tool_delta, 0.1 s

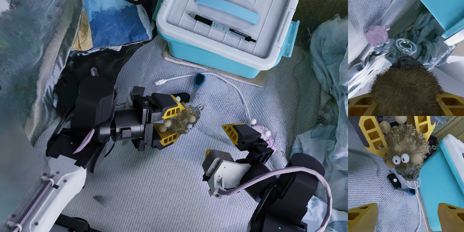R 87 796 135, -58 38 72, 43 -60 67, 58. L 9 799 181, 93 33 18, 11 -69 72, 36. Camera 954, 0 97 23, 100 0 0

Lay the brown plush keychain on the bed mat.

R511488509503514487499 L476483497506478485493
